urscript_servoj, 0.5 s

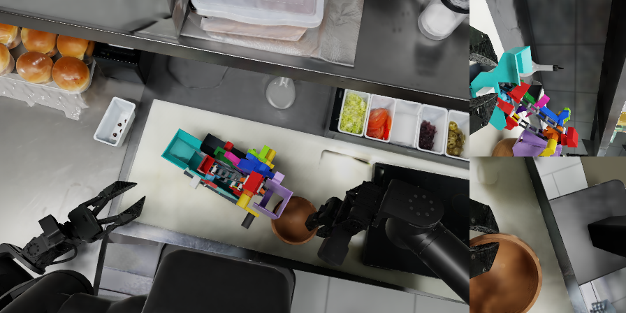R joints -44 -66 74 -114 23 -25 68, 253 -201 90, -20 18 -96, 32 94 11, 12. L joints 63 55 0 -104 34 -49 -18, 234 251 180, 74 -66 -14, -66 -75 4, 37. Camera 153 -9 1110, 23 6 -97, 23 -97 0
servoj([-0.7741, -1.1523, 1.2842, -1.9943, 0.4086, -0.4448, 1.1882]) # right
rq_move(222) # right
servoj([1.0973, 0.9526, 0.0047, -1.8224, 0.5963, -0.8528, -0.3183]) # left
rq_move(154) # left

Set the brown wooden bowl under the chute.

servoj([-0.7848, -1.0781, 1.2871, -1.9878, 0.4059, -0.3915, 1.2282]) # right
rq_move(255) # right
rq_move(153) # left
